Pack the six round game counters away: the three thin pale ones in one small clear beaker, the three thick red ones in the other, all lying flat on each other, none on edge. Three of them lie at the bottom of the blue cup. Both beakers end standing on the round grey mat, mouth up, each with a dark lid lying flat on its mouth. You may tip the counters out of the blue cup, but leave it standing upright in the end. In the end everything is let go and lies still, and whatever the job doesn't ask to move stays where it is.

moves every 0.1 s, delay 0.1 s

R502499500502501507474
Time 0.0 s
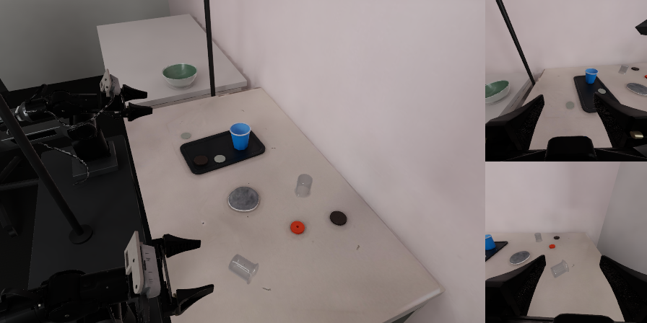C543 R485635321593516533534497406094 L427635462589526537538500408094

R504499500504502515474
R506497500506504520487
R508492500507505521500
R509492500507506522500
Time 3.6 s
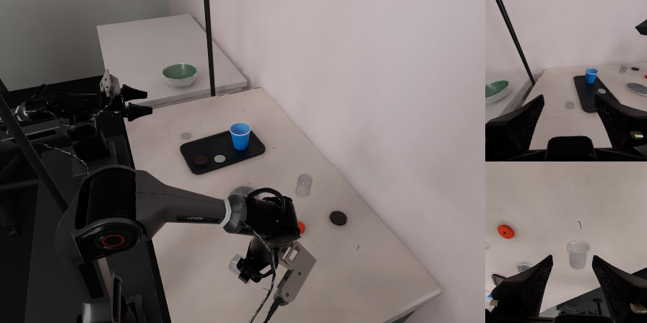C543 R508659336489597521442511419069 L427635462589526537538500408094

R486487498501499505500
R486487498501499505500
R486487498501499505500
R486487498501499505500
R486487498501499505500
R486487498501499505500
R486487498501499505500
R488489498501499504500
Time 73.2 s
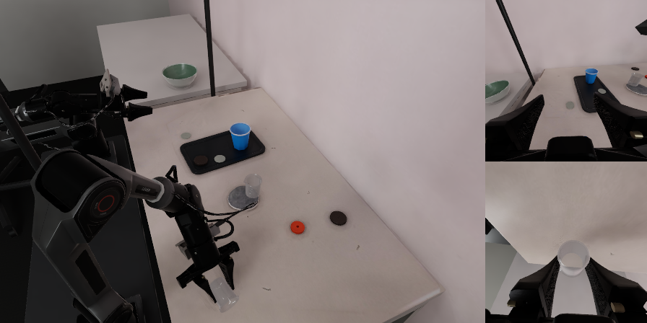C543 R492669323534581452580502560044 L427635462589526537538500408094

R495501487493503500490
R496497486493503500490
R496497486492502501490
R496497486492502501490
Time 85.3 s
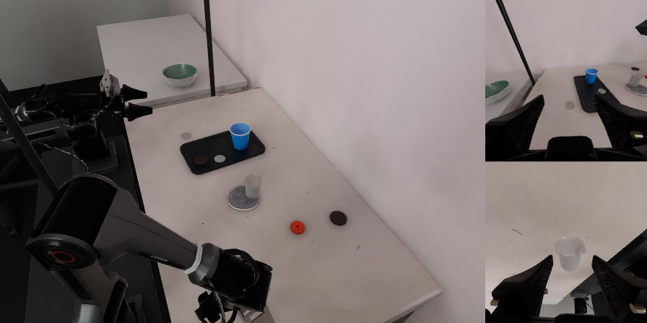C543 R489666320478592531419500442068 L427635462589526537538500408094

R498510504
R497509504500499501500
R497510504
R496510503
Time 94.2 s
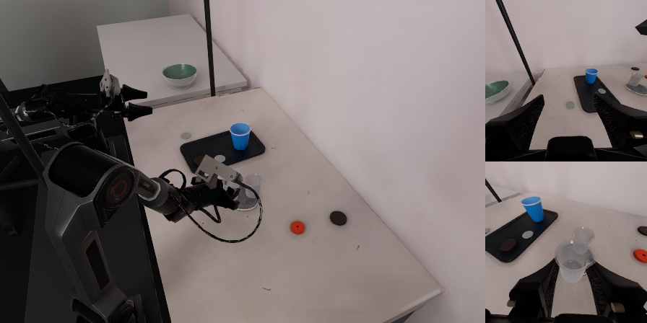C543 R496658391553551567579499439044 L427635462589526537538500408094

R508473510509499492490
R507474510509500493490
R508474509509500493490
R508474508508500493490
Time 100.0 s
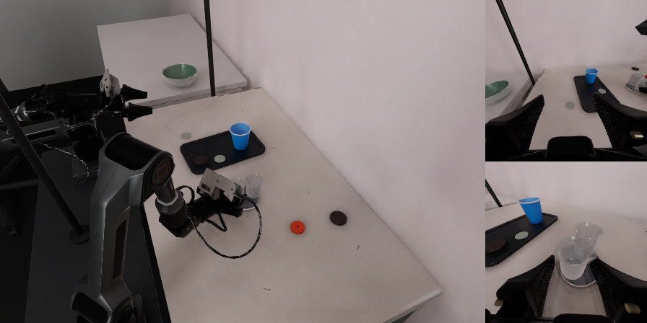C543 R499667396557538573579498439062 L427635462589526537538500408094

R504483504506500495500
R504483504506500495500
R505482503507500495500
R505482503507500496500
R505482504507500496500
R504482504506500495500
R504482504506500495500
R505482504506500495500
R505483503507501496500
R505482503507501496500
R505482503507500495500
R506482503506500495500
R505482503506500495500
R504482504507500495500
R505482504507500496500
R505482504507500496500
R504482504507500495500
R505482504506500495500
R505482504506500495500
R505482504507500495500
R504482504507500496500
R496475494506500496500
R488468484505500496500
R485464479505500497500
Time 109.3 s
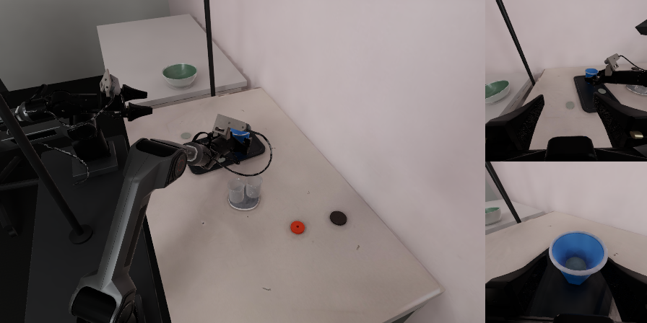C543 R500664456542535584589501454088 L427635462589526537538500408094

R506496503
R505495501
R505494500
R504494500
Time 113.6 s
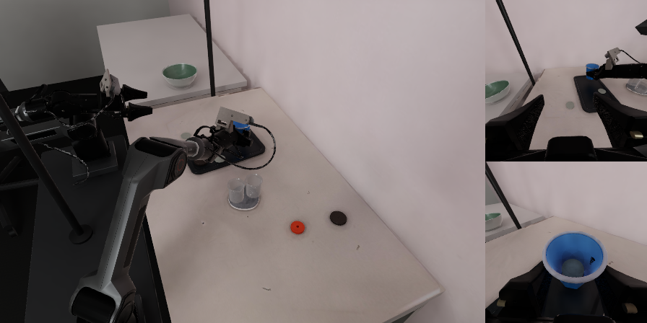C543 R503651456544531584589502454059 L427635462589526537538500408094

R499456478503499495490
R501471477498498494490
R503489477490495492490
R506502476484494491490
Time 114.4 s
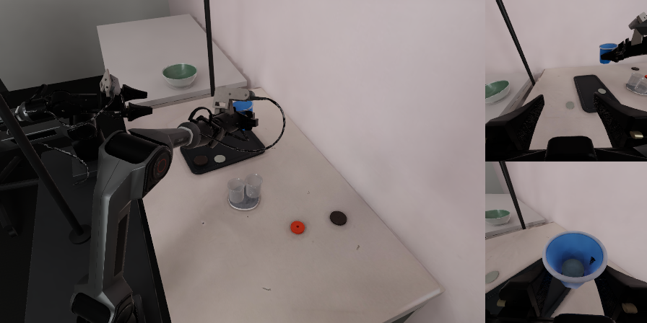C543 R505634442540539583592480466059 L427635462589526537538500408094

R502516469477490491490
R502517468478490491490
R501518466478490492490
R500520464478490493490
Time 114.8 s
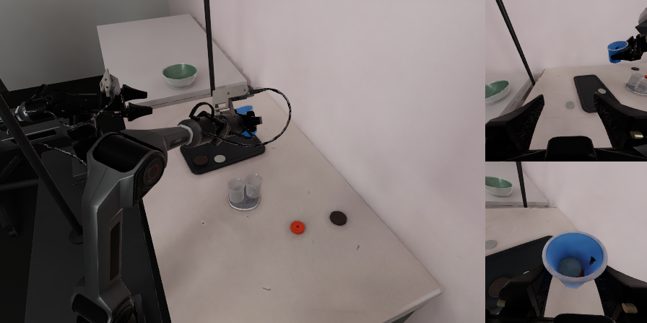C543 R506633432536551578591462483059 L427635462589526537538500408094

R499521462478490495490
R498522461478491497490
R496523459477490497490
R495524458476489497490
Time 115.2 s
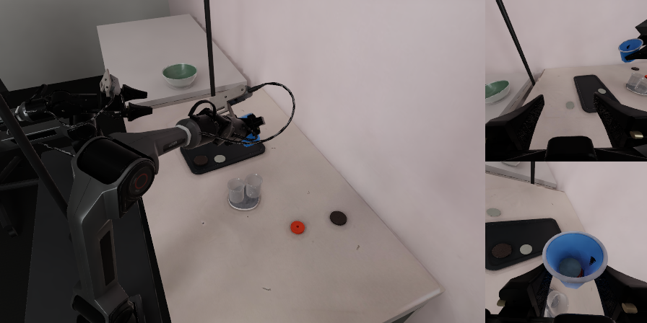C543 R506632421533561572588453498059 L427635462589526537538500408094

R494525455476488497490
R493526453475488498490
R493526466481491501490
R491527466481491502490
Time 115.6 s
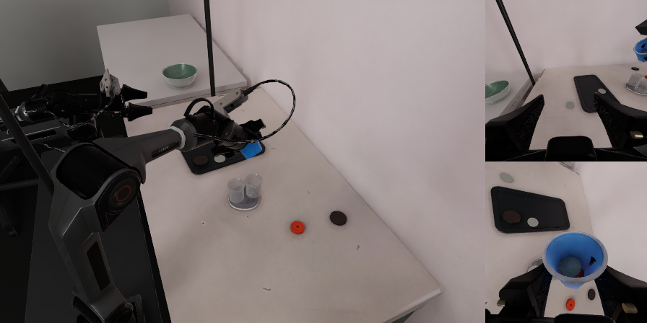C543 R506631408531572562583448519059 L427635462589526537538500408094

R489528462480490502490
R490528466481492503490
R489528463480491504490
R487529459479490505490
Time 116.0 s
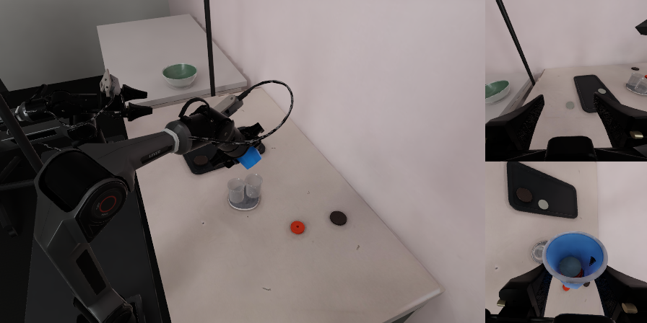C543 R505631397529579555578448534059 L427635462589526537538500408094

R487530463480491506490
R485530461479490506490
R483531458478490507490
R483531460479491508490
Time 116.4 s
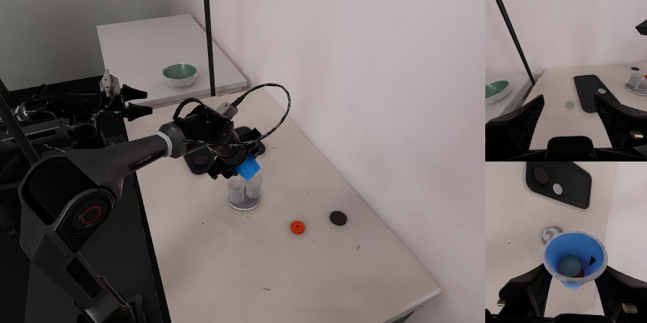C543 R503631386526585546573451548059 L427635462589526537538500408094

R483539460480491509490
R483546460481492509490
R484546467483493510490
R486553473486495510490
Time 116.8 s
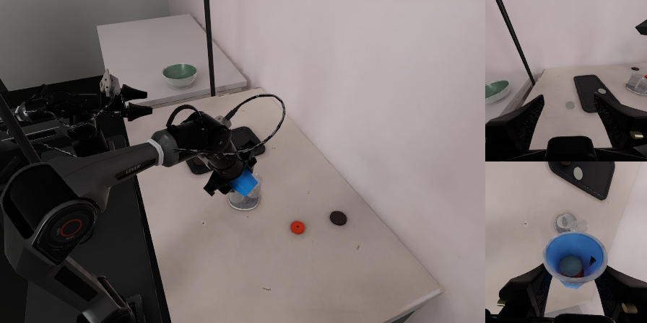C543 R501634375524590537568457560059 L427635462589526537538500408094

R488559477489497510490
R489561480490498510490
R489554484492499509490
R488550488493499510490
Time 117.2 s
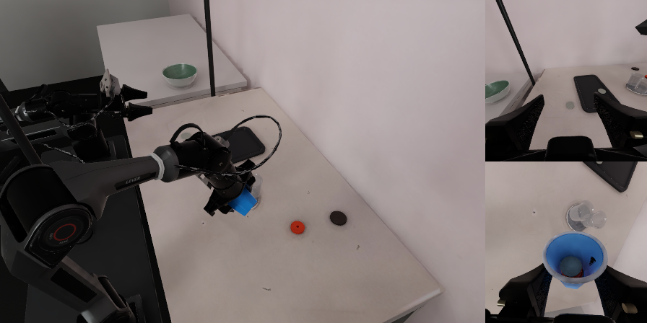C543 R501643369523592533566460564059 L427635462589526537538500408094

R488549490493500510490
R487547491492500511490
R486546492492500512490
R486545492492500512490
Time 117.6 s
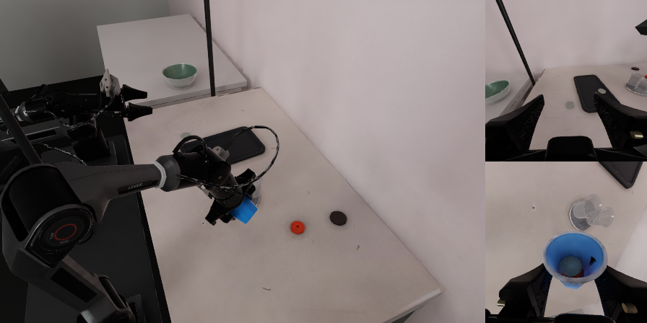C543 R501649368525591533565459564059 L427635462589526537538500408094

R485543491492500512490
R485542491492500512490
R485542491492500512490
R485542490492500512490
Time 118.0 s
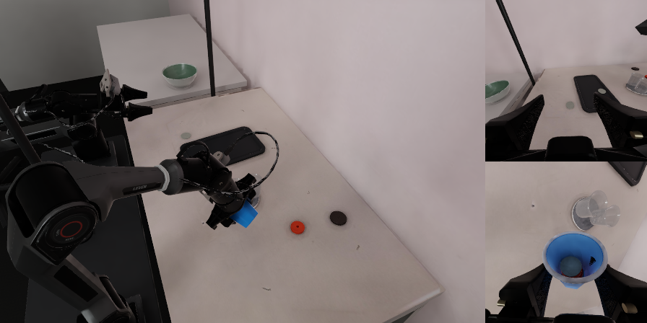C543 R501652367525591533565459564059 L427635462589526537538500408094

R484539491492500512490
R484536491492500512490
R484534491492500512490
R483533491492500512490
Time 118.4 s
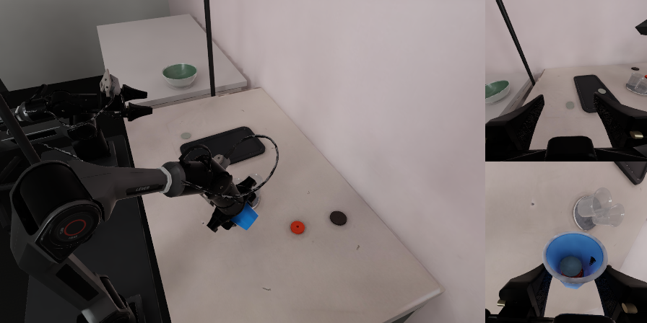C543 R502653367525591533565459564059 L427635462589526537538500408094

R483534491492500512490
R483534491492500512490
R483533491492500512490
R483533491492500512490
R483533491492500512490
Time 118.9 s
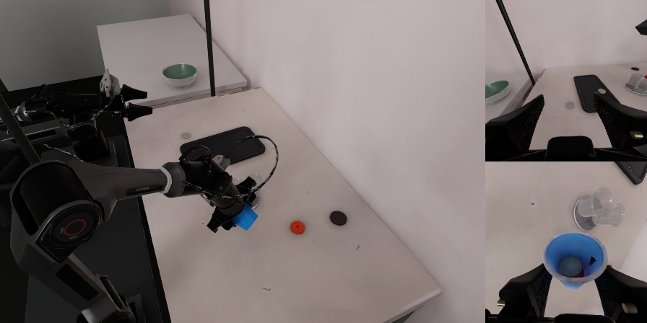C543 R502654367525591533565459564059 L427635462589526537538500408094

R483533491492500512490
R483532492492500512490
R484532492492500512490
R486527492493500511490
R486524493494500510490
R487523493494500509490
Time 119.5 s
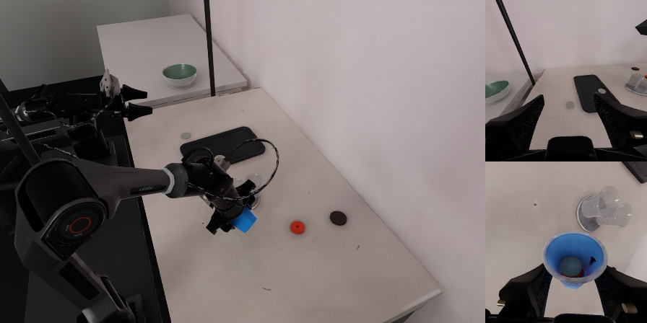C543 R501656367523592532566461564059 L427635462589526537538500408094

R487523492493500509490
R487523492493500509490
R487523492493500509490
R487523492493500509490
R487523493494500509490
R487523493494500509490
R487523492493500509490
R487523492493500509490
R487523492493500509490
R487523493494500509490
R487523493494500509490
R485531490489500506490
R483539487484500503490
R482545485480501501490
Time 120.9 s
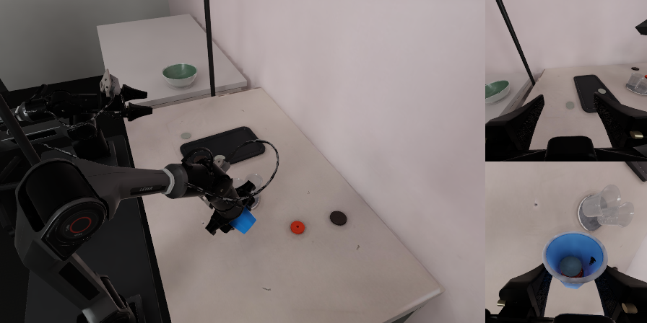C543 R500657366523593530567462564059 L427635462589526537538500408094

R482545484478500499490
R484541483478501497490
R486538482478501495490
R490529482479501493490
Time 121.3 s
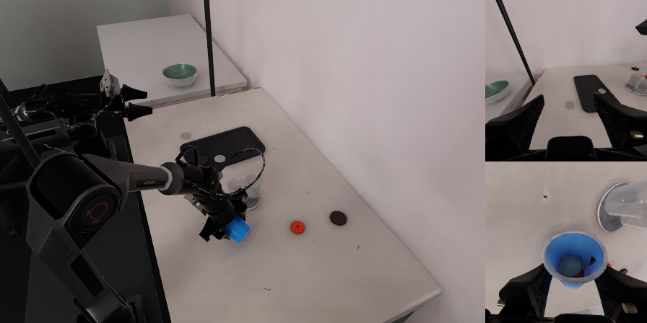C543 R497666365531594514564468570059 L427635462589526537538500408094

R493521482478500492490
R496515480478501490490
R498511479477501489490
R500508479477502487490
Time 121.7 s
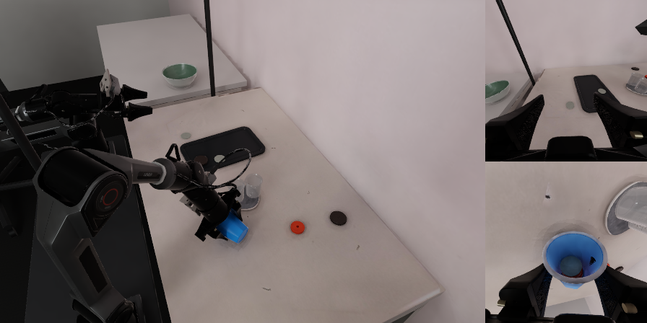C543 R496667365541591506561468573059 L427635462589526537538500408094

R501505479477502486490
R503502480477502484490
R505499481477502483490
R507497481477502482490
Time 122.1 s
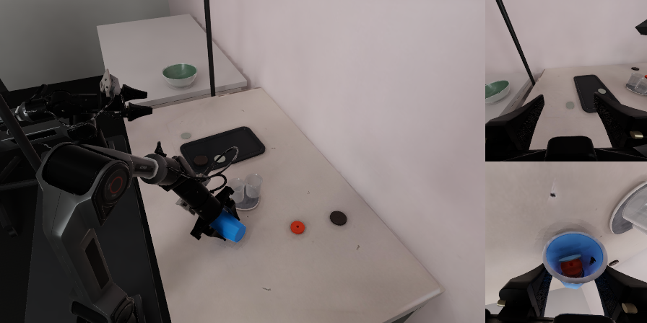C543 R495666365552585496557469576059 L427635462589526537538500408094

R508495480477502482490
R510493479478502481490
R511491479477502480490
R512489479477502479490
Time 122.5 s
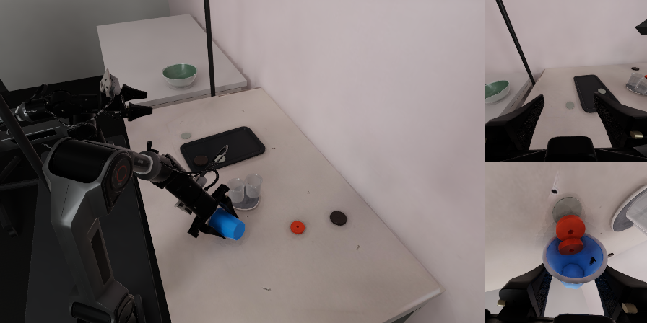C543 R495665365564576487552470580059 L427635462589526537538500408094

R513488479477502478490
R514487479479500480490
R514485479481499481490
R513487480483499484490
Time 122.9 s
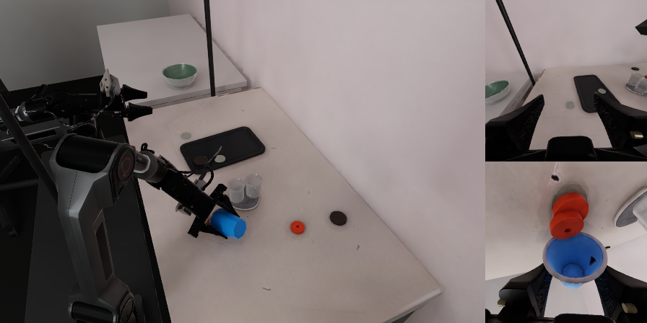C543 R496663365571568483548470582059 L427635462589526537538500408094

R511490478483501487490
R510492478484502488490
R509493478484502489490
R509493478484502489490
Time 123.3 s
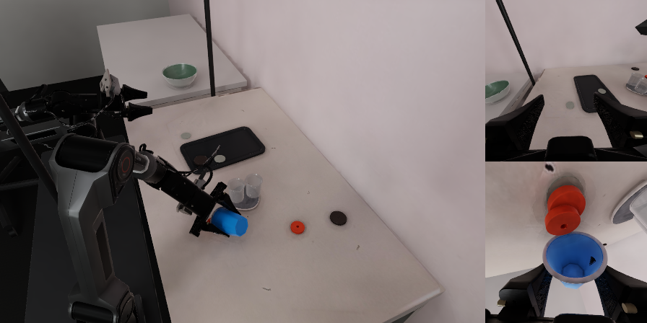C543 R497662365574565483546470583058 L427635462589526537538500408094

R509493478484502489490
R509493478484502489490
R509493478484502489490
R509493478484502489490
R508491480486502490490
R506489483490503492490
R505489487493503493490
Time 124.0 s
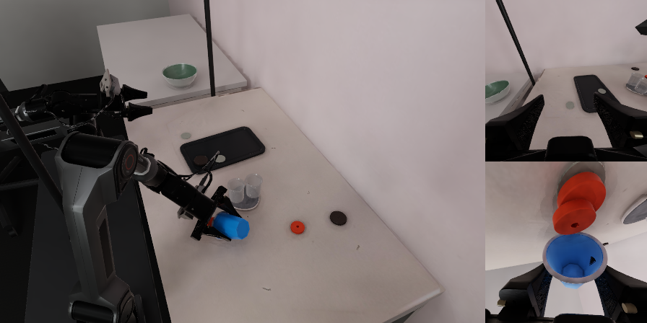C543 R498663362577560479543475587058 L427635462589526537538500408094

R504490488494503494490
R504490488494503494490
R504490488494504494490
R504490488495504494490
R505490488495504494490
R505490488495504495490
R505490488495504495490
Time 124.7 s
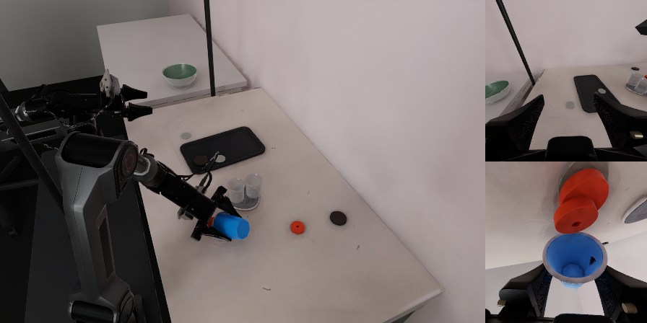C543 R498663362577560479543475587058 L427635462589526537538500408094

R505490488495503495490
R504490488495503495490
R504490488495504495490
R505490488495504495490
R505490489495504494490
R505490489495504494490
R505490489495504495490
R505490489495504495490
R505490489495503494490
R505490489495503495490
R507468490497502497490
R510448490499500499490
R509435498502497501490
R507433505504497502490
R501449510509499504490
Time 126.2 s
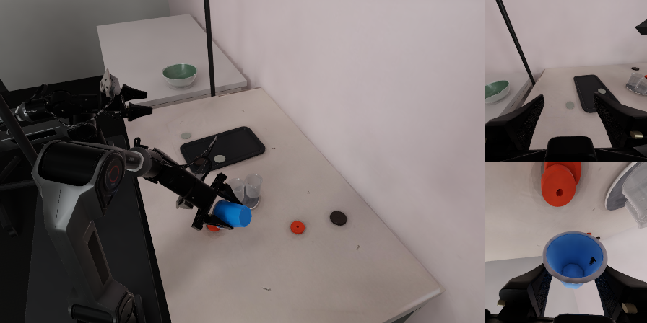C543 R499650365577563487538472588058 L427635462589526537538500408094

R496466513512500507490
R492482516516501510490
R489491521518501511490
R488494525519502512490
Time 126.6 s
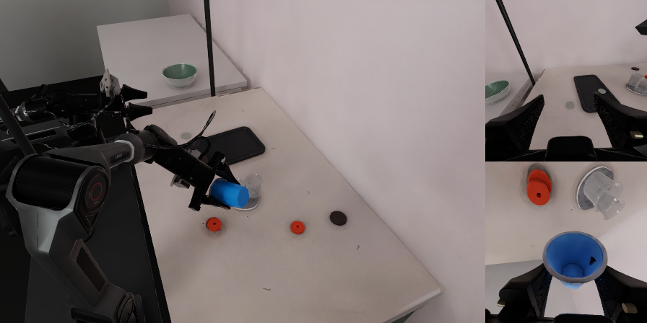C543 R495641372569572501539461583058 L427635462589526537538500408094

R488495527520502512490
R488494530521502513490
R487493532522502513490
R486492535523503514490
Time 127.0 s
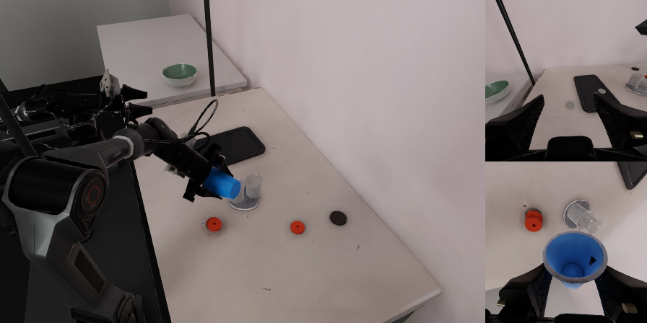C543 R490641381558580515546452574058 L427635462589526537538500408094

R485491538523503514490
R485489541523503515490
R485489544523503515490
R486490546523503516490
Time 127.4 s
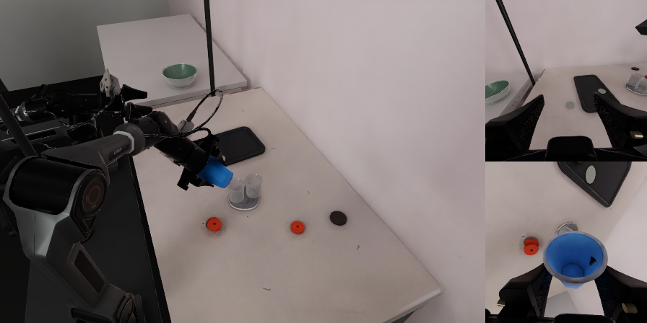C543 R486640390548583528555446564058 L427635462589526537538500408094

R486490547524504516490
R487487549524504517490
R488485551525505517490
R490482553526506517490
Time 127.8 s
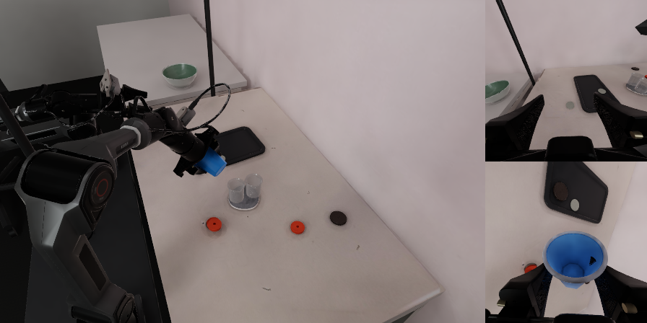C543 R481641402536583542566445551058 L427635462589526537538500408094

R491480553526506517490
R494477553526507516490
R496474552527508516490
R499472551527509516490
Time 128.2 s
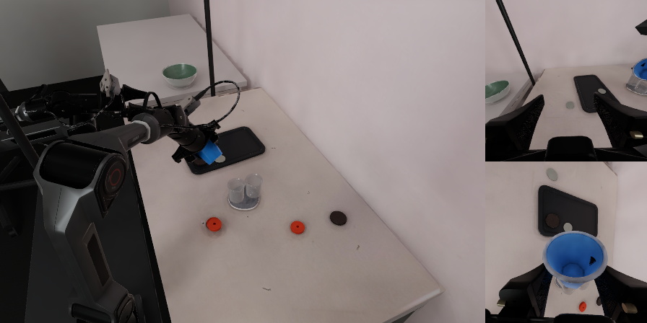C543 R478641415526580554578449537058 L427635462589526537538500408094

R502469550528510516490
R506467549528510514490
R508465548528509513490
R511463546527510512490
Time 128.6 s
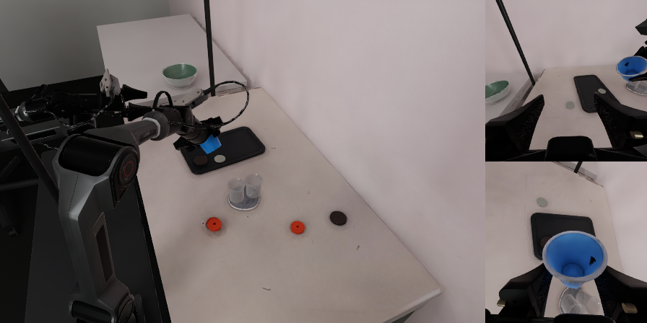C543 R478642427521574564587456523058 L427635462589526537538500408094

R514460545527510511490
R518458542528511510490
R521456540529512510490
R524455537529513509490
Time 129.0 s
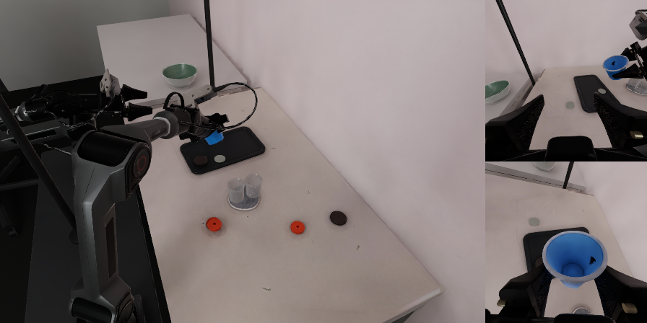C543 R480642437518567572593465509058 L427635462589526537538500408094

R527453535528513508490
R530451532528514507490
R533450529529515507490
R536448525529516507490
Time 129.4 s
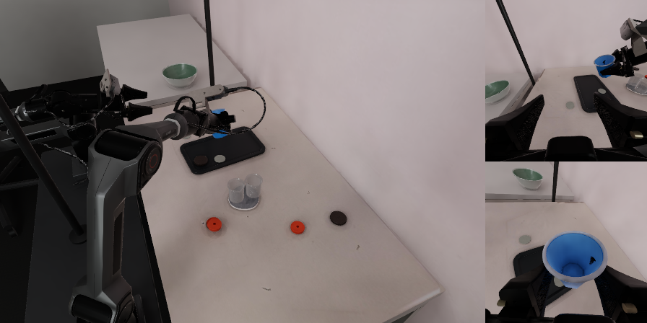C543 R486643447521557579596474493058 L427635462589526537538500408094

R538448522529517507490
R540448518528518507490
R540448516528519506490
R535459516525518506490
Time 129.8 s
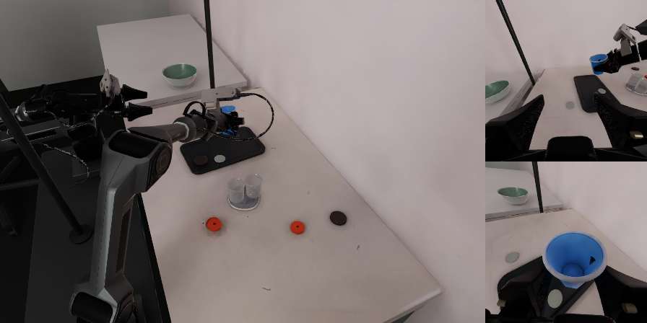C543 R492643451527550582596483479058 L427635462589526537538500408094

R530467515522516504490
R526471513519514503490
R521470511517513501490
R519464509517512500490
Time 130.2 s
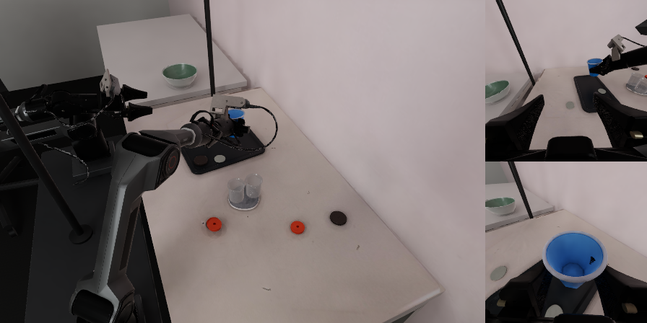C543 R498652454533547582594494466058 L427635462589526537538500408094

R517459508517511499490
R515456507516509498490
R515454507515509498490
R514454507515509498490
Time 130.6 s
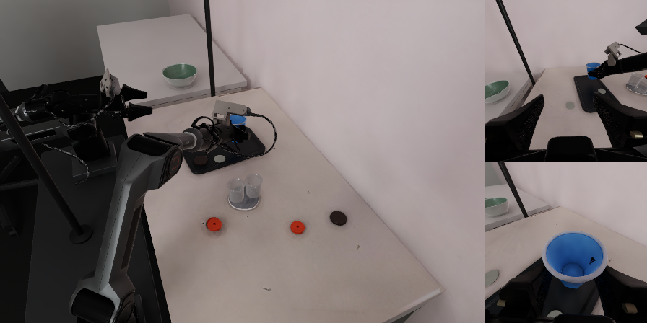C543 R498656455535547581593496462058 L427635462589526537538500408094

R515454507515509498490
R515454507515508497490
R515452506515508497490
R515449506515507497490
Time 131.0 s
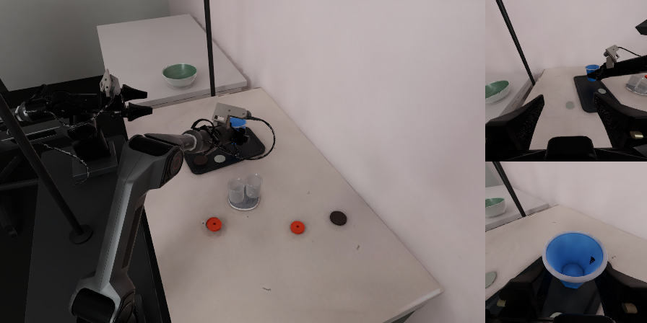C543 R498658455536547580592499460058 L427635462589526537538500408094

R514447506515507496490
R514447506514506495490
R514447506514506495490
R514447506514506495490
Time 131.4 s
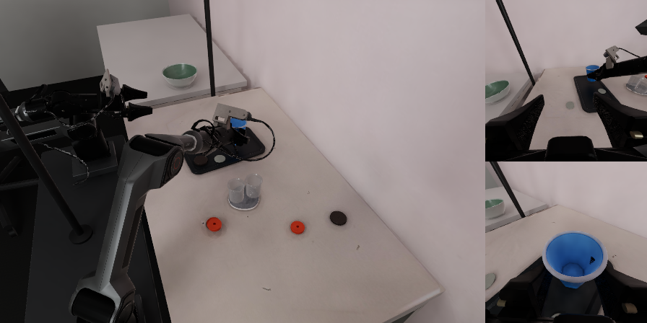C543 R498659455536547580591500459058 L427635462589526537538500408094

R514447506514506495490
R514446506514506495490
R514446506514506495490
R514446506514506495490
R514446506514506495490
R514446506514506495490
R513452504512506496490
R510462502509504497490
R505478500505502498490
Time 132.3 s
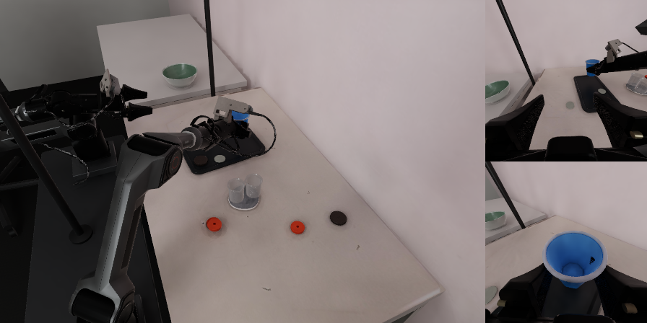C543 R501649457541538583589501455058 L427635462589526537538500408094

R503489500503501499490
R503492500
R502492500
R503492499
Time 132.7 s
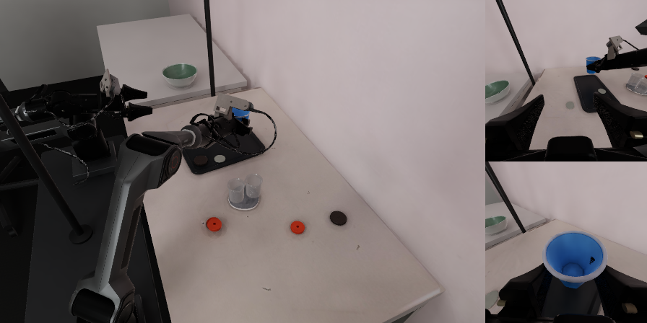C543 R501648457541538583589501455058 L427635462589526537538500408094

R503492499
R503492499
R503492499
R503492499
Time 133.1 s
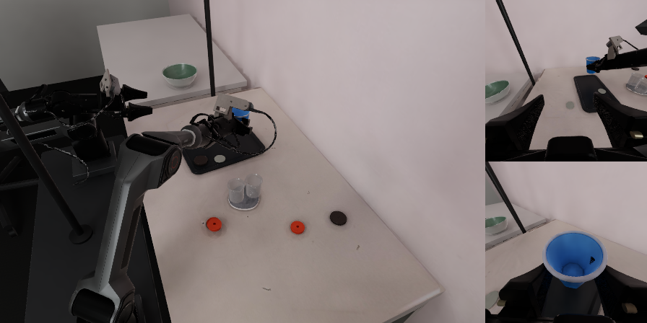C543 R501648457541537583589501455058 L427635462589526537538500408094

R503493499
R503492499
R503492499
R504504499503502498490
R505514499503502498490
R505525499503502498490
R504533498
R504527497
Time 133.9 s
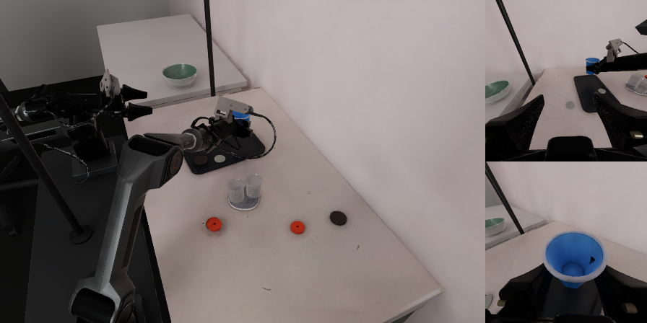C543 R502653458543535583589501454058 L427635462589526537538500408094

R504520497501502498490
R506515497502502498490
R506510497502502498490
R504510498
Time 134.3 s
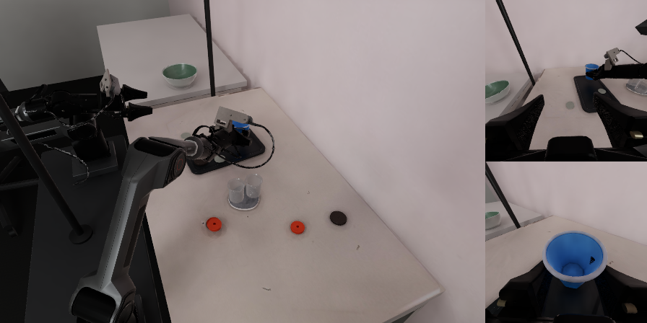C543 R502659457544535583588500453058 L427635462589526537538500408094

R504509498
R505508498
R504508497
R504508497
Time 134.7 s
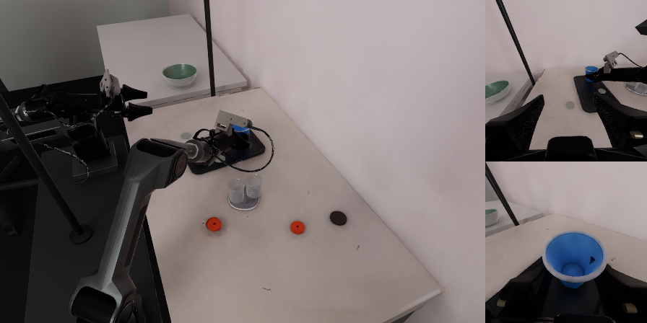C543 R502662457544535583588500453058 L427635462589526537538500408094

R504508496
R504508496
R504505497
R504502497
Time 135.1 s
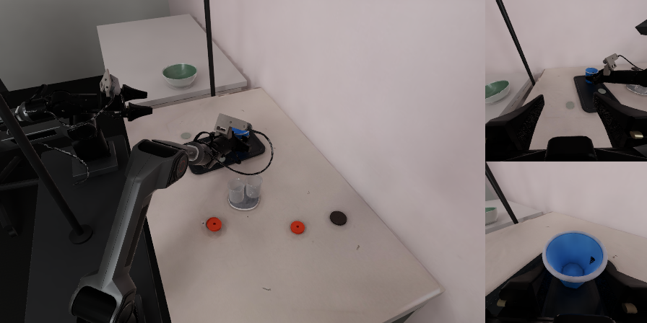C543 R502664457544535583588500453058 L427635462589526537538500408094

R504500497
R504500497
R504500497
R504500497
R504500497
R504500497
R504500497
R504500497
R504500498
